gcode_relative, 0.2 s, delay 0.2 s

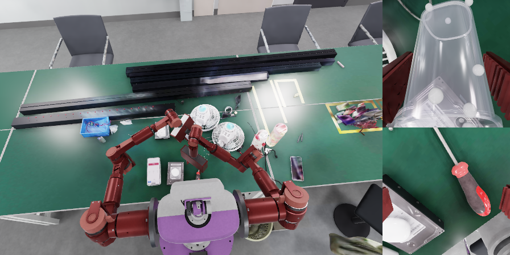R 317 -20 101, -7 -2 -100, -71 -70 6, 91. L 538 -9 85, -2 -35 -94, -75 62 -21, 53. Camera -98 21 1300, 50 -3 -87, -9 -100 -1

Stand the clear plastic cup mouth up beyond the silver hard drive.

T1 G91 G1 X-2.1 Y-52.4 Z2.2 A0.0 B0.0 C0.0 S91.7
T2 G91 G1 X-18.2 Y28.5 Z7.1 A11.0 B-6.9 C-0.7 S46.6
